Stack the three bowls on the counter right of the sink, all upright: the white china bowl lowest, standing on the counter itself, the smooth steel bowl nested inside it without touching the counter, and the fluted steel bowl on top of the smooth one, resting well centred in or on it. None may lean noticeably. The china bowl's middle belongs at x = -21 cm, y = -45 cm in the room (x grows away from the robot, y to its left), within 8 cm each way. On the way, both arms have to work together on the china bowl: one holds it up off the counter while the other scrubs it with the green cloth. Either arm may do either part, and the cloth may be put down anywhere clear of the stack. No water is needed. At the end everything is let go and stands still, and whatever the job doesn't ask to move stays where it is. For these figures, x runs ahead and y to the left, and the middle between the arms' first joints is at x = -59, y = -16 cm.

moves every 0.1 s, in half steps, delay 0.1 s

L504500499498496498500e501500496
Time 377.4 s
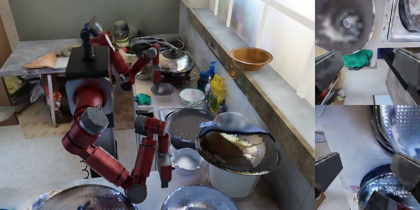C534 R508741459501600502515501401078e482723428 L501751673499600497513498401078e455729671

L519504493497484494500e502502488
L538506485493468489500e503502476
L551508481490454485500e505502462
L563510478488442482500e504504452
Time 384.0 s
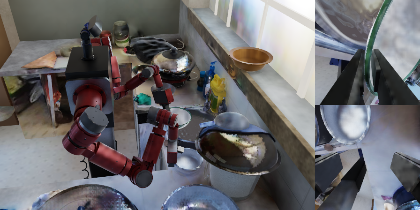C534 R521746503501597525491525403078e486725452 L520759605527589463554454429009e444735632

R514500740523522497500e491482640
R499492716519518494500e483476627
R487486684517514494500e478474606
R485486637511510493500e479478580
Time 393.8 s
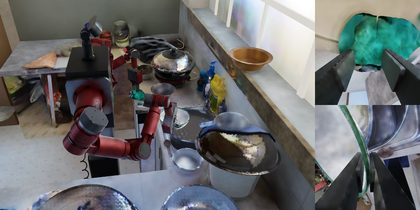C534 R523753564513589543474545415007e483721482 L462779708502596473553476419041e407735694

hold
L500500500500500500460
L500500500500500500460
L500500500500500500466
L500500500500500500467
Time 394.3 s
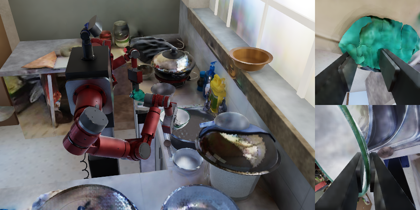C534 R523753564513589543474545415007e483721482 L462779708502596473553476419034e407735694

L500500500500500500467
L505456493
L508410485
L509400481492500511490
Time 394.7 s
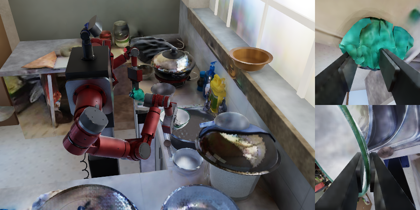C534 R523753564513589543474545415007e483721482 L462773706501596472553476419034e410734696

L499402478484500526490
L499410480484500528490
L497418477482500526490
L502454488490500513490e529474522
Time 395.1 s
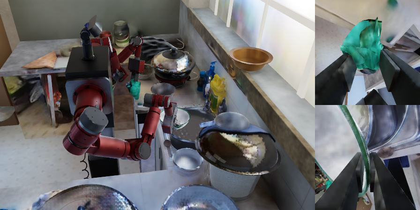C534 R523753564513589543474545415007e483721482 L460753701482591462558478422034e424728701

L506490497e495486520
L496502501
L498502500
L500500500
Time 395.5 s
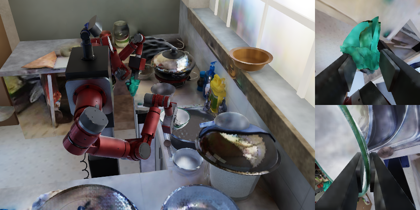C534 R523753564513589543474545415007e483721482 L461750700479589459559478422034e427726703

hold
hold
hold
hold
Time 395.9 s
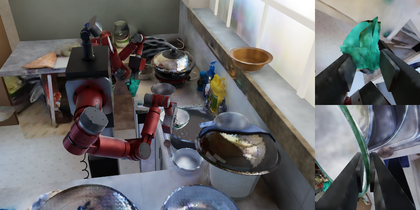C534 R523753564513589543474545415007e483721482 L461750700479589459559478422034e427726703

hold
hold
hold
L507502495e504500499
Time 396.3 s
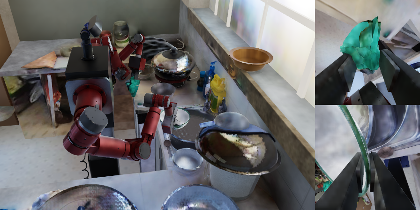C534 R523753564513589543474545415007e483721482 L461750700479589459559478422034e428726703

L525502481498496500490e517500494
L552500461494494501490e536498487
L577496438492494503490e555494479
L594488418494492503490e570490473
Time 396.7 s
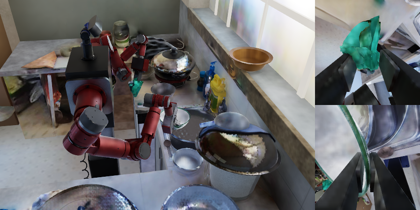C534 R523753564513589543474545415007e483721482 L469750693480588456562477425034e433725701

L606478401495492503490e583484465
L615466384495492503490e592472458
L617454369499492504490e599460453
L610442360504494503490e602448447
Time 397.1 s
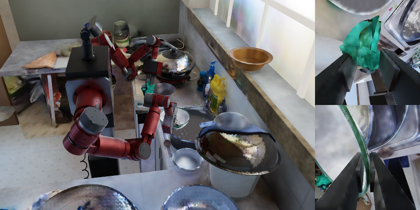C534 R523753564513589543474545415007e483721482 L492745671480586452569477431034e451720694

L601432352510494501490e601436443
L587424352514494498490e595424438
L570420354517494494490e586416435
L555424364521490491490e571410435
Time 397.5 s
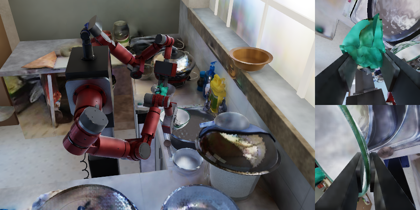C534 R523753564513589543474545415007e483721482 L513730639483589458574484435034e471706681

L543428375522490489490e559408435
L529436391520492487490e547414440
L522446410518490486490e534422446
L515458431516490486490e522436455
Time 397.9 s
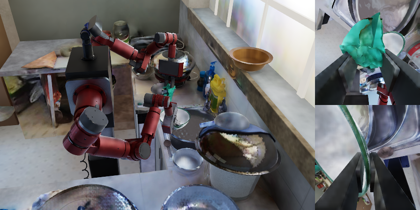C534 R523753564513589543474545415007e483721482 L521716614493596472579487440034e483689669

L509470451512494489490e515452466
L504482470507498493490e507470481
L501492490e503488492
hold
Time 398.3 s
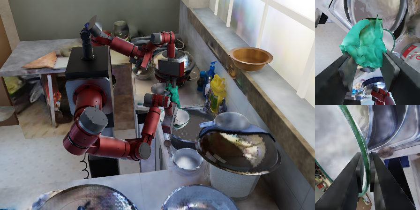C534 R523753564513589543474545415007e483721482 L523711606501598479580487442034e486679663

hold
hold
hold
hold
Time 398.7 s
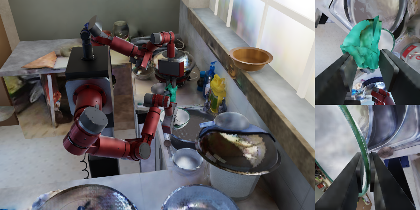C534 R523753564513589543474545415007e483721482 L523711605501598479580486442032e486679663

hold
hold
L501512496
L499524494
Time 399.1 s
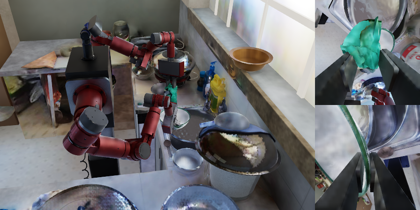C534 R523753564513589543474545415007e483721482 L523711605501598479580486442032e486680662

L497530494
L499532494e494534485
L499532494500498502490e494536483
L496532487
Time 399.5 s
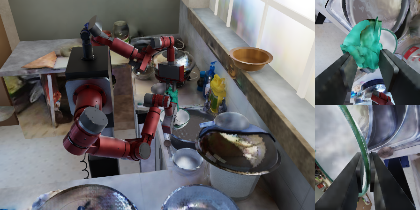C534 R523753564513589543474545415007e483721482 L523717604501598479581486442032e485685661

L497530492
L497524494
L499524492
L501528490
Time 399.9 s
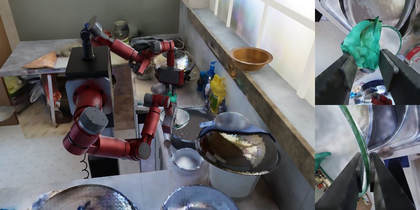C534 R523753564513589543474545415007e483721482 L523723602501598479581487443032e484689660

L500530488
L498528488e492526485
L498528488e492528483
L498530486
